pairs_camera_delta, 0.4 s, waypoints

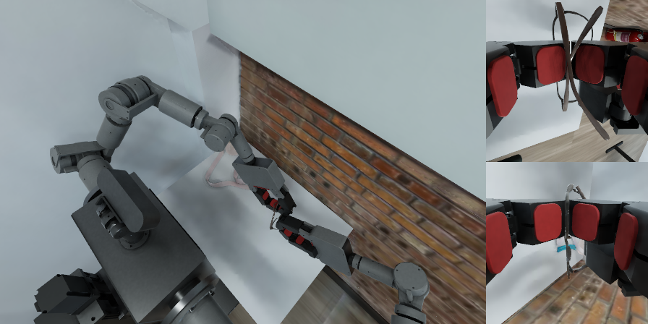R 145 258 934, -68 -16 72, -39 -75 -54, 2. L 158 201 953, 46 72 52, 65 13 -75, 1. Camera 1106, 0 -53 -85

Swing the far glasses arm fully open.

R: position x=-4 y=+2 z=+0 rotation rx=-0.3 ry=-0.4 rz=-0.3 grip=-2 | L: position x=-2 y=-8 z=-6 rotation rx=+0.2 ry=-0.1 rz=+0.0 grip=-1
